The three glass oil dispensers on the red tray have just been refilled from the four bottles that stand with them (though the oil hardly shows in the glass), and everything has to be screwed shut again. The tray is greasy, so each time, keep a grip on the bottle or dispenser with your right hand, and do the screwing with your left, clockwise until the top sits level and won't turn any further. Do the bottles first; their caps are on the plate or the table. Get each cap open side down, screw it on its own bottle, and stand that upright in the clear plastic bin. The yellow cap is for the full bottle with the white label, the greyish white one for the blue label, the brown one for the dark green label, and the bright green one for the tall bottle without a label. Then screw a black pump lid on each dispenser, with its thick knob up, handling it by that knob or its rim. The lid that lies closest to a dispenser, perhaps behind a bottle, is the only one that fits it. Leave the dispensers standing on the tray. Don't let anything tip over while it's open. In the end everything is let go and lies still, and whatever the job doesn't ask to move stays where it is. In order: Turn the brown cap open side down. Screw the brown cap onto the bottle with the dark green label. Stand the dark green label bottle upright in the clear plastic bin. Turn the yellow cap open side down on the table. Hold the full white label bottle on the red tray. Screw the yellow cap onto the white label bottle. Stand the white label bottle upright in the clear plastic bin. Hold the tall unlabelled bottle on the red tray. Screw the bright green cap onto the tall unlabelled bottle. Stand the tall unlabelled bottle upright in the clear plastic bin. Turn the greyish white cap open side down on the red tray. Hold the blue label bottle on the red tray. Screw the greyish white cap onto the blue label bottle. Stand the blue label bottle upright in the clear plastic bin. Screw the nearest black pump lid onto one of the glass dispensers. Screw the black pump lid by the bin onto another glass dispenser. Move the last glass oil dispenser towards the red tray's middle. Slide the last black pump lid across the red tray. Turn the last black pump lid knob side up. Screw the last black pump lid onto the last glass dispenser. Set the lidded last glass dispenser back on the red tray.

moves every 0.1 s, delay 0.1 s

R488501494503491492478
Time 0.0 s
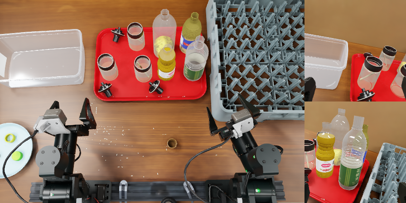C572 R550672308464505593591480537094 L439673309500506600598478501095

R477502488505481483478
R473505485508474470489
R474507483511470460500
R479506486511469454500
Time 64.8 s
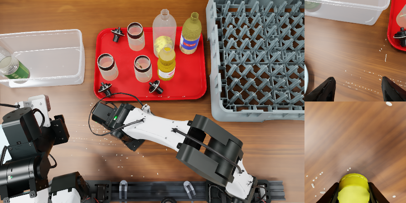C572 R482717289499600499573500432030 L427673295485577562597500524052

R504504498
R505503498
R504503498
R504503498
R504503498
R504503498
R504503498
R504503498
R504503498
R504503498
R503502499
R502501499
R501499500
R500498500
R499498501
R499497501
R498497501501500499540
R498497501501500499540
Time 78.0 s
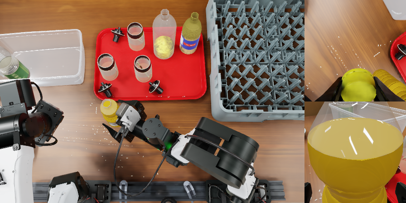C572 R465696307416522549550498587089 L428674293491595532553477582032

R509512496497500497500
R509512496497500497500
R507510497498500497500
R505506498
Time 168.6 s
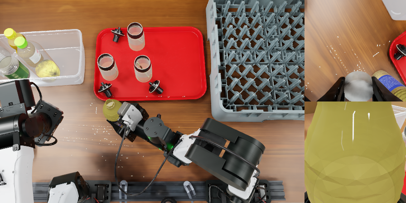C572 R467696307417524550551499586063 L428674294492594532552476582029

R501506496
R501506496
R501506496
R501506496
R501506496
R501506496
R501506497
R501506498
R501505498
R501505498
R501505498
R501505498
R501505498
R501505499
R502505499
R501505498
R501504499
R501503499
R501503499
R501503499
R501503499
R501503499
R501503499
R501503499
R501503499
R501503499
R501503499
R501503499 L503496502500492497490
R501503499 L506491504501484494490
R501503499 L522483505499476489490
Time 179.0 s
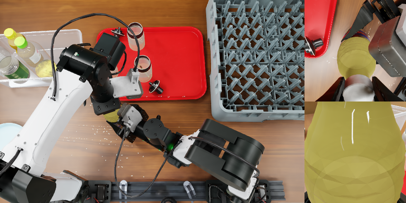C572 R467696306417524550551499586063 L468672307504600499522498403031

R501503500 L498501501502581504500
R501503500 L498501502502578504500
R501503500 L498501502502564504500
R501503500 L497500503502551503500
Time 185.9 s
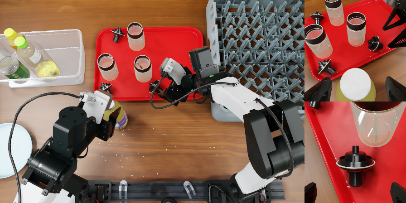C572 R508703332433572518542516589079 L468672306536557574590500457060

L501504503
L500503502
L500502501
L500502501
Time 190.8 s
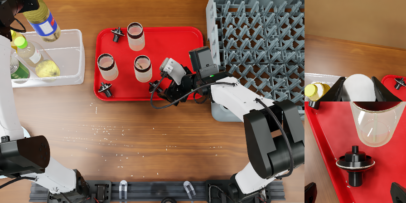C572 R508703332433572518542516589079 L416628368485560579598500519029

L501497499
L501497499
L501498498
L501498498
L501498498
L501499498
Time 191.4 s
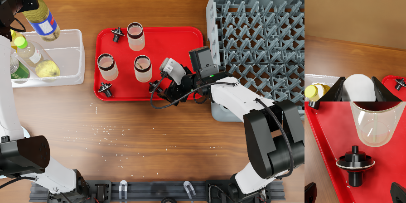C572 R508703332433572518542516589079 L416628368485559579598500519029

L501499498
L501499498
L501499498
hold
hold
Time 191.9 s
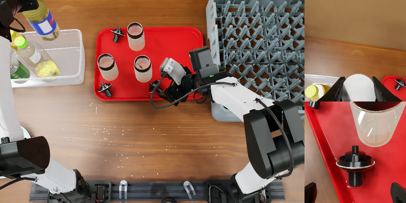C572 R508703332433572518542516589079 L416627368485558580598500519029

L500503500
L500503500
L500503500
R499503500 L500510499498500500490
R498505501499500499500 L500516497497500499490
R492512501 L500530496496500499490
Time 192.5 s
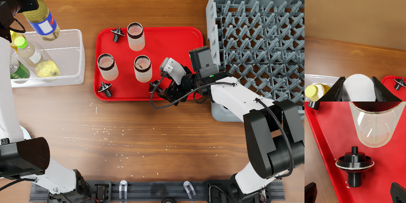C572 R508704333433572519542516589079 L417628367485559580598500518029

R486517502498499499500 L500540495497500499490
R481518504 L500550494497499500490
R475517504499498500500 L500557494497499500490
R476509506501498501500 L499560495497499500490
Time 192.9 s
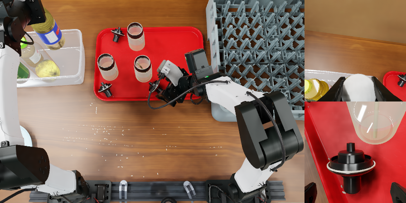C572 R506711333434573517543518589079 L417640366485559579598500518029

R479502508503498501500 L498561495497499500490
R484494509504499502500 L498560496
R487494507503499502500 L498558497
R490494506 L499551498
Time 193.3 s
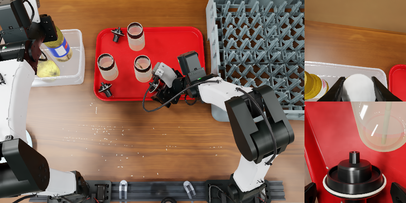C572 R502714334434573516541517589079 L417660365485560579598500518029

R491494505 L499546498499500500490
R491494505 L498537500
R491494505 L499533500498500500490
R492494504 L499526501
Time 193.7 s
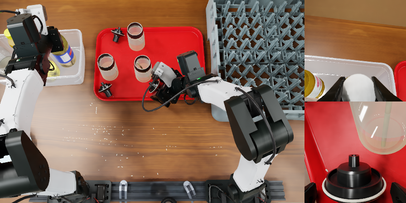C572 R501714334434573517541517590079 L416670365485557580598500519029

R495495504 L499523502497500499490
R498497503 L499519502497500499490
R499498501 L499516502497500499490
L500514502496500499490
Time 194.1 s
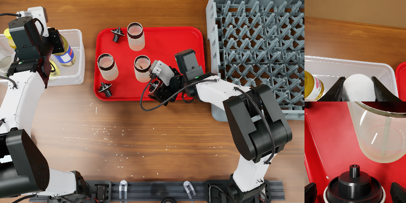C572 R499713335433572517540516590079 L416671365485556582598500518029

L500512502496500499490
L500512502496500499532
L500512502496500499532
L500505499497500499525
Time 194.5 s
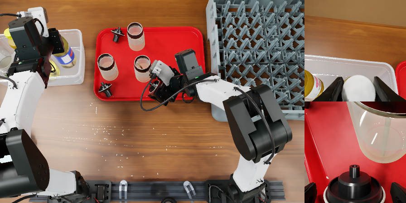C572 R499713335433572517541516590079 L416671365485556581598500518047

L500500496498499500500
L502490484
L503484474497499500500
L506487457495498499500
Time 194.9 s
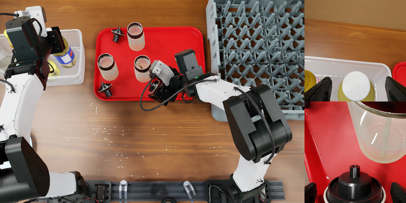C572 R499713335433572517541516590079 L417666362485555583598500518060

L507495445492498499500
L508511432488497498500
L507520428485497497500
L508530425484496497500
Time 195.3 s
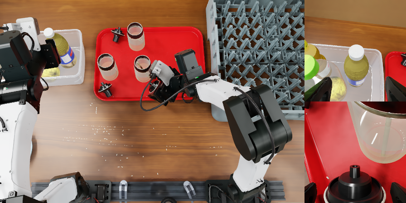C572 R499713335433572517541516590079 L420656343485556581598500518060

L509533426484496497500
L510539426484497497500
L510542428484496496500
L509545435484496496500
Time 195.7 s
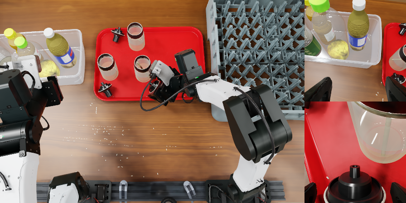C572 R499713335433572517541516590079 L424660316485564575598500520060

L508544444484497496500
L505540459485497497500
L504535471486497497500
L501530484487498497500
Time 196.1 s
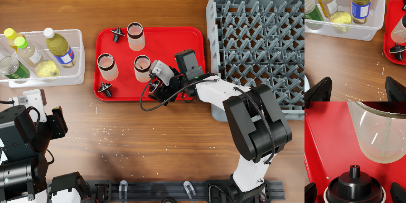C572 R499713335433572517541516590079 L427666298484569570597500522060

L500525491489498497500
L500522495490499498500
L500522495490499498500
L500522495490498498500
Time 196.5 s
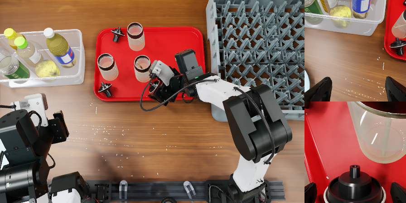C572 R499713335433572517541516590079 L427668296484570569597500523060

L500522495490499498500
L500518497491499498500
L499512498494499499500
L499506499497499499500
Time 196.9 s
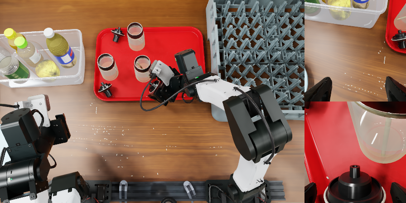C572 R499713335433572517541516590079 L428672295485575564597500523060

L499502499
hold
hold
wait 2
R500500500500500500460 L513497504502502491489
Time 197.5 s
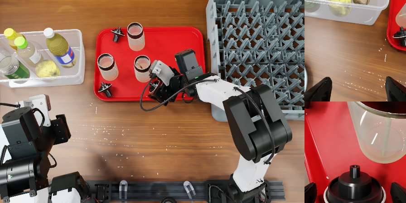C572 R499713335433572517541516590079 L427673295485577563597500523060

R500500500500500500460 L526494508504503481489
R500500500500500500460 L544486513506504466494
R500500500500500500460 L558477518508505454500
R500500500500500500460 L565468521508503444500
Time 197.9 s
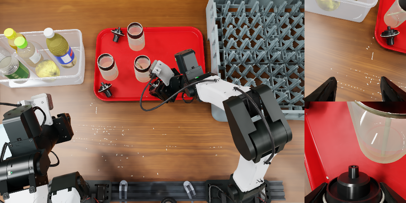C572 R499713335433572517541516590055 L434674296500578562596482523049

R500500500500500500460 L568461523508501439500
R501495501 L566461525507500439500
R503491501500501500490 L563465523504500440500
R508479501498510500490 L558477519503505449500
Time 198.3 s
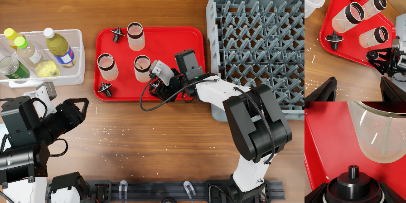C572 R499713335433572517541516590055 L451666306538560571572433519049

R514467502495518500490 L551483516502508458500
R518452499493533504490 L540484510504509471500
R521447493491545507490 L531485505505509481500
R517452485489552515490 L520489500504507489500
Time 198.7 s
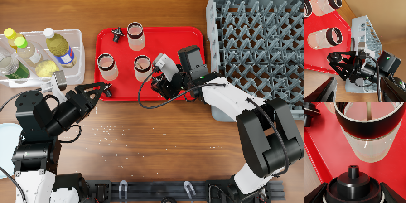C572 R502700335436571528556519580055 L464660314560533573543410506049

R511456484490556523490 L513493498502505494500
R507473485488556533490 L508496497501504497500
R505486487486555539490 L507496497502504498500
R501495492484550547490 L506496497502504499500
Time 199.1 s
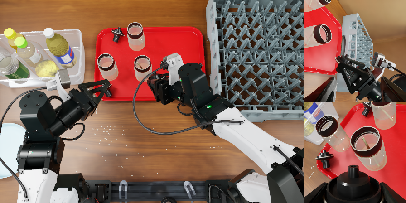C572 R500681330438553558578540548055 L467659314563528572537407504049

R497495497484545553490 L506496496502504499500
R491489504483539558490 L506496496502504499500
R487491508481533560490 L505497497502503499500
R485496509480526560490 L503498498
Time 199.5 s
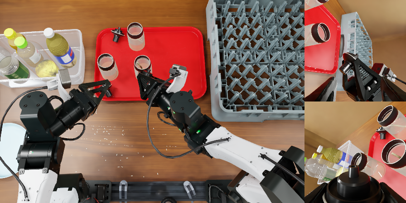C572 R492670328440519578551584519055 L468658314565527571536407503049

R484496508480521560490 L502499499
R484494505484514554490
R483487502488509549490
R488489500493505535490
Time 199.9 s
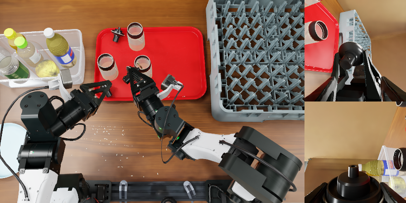C572 R483665327448493585492600503055 L469658314566527570536407502049

R491494499496503523490
R497501502497503511490
R499505503497503504490
R501506504498502501490
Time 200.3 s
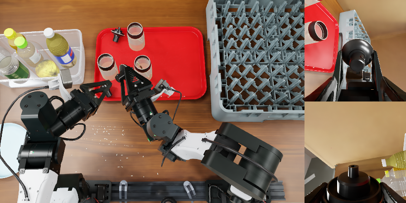C572 R480661326453483586466594500055 L469658314566526570536407502049

R500506504
R499505503
R499505503
R500505503
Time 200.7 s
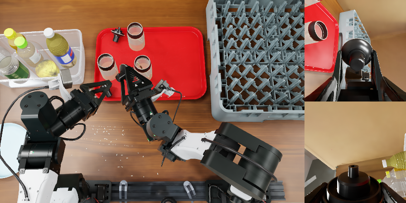C572 R480661326453483587465594500055 L469658314566526570536407502049

R500503502
R500502501
R501500501
hold
